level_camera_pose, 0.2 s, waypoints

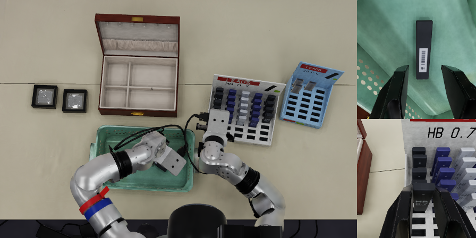R 106 1250 378, 14 46 87, 99 -1 -16, 19. L -65 1310 269, -1 100 -2, -57 -2 -82, 34. Camera 1367, 0 96 28, 100 0 0
R526812344514546587599499484019 L484827317499600498443498418034

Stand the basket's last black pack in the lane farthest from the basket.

R526813344514546587599499485006
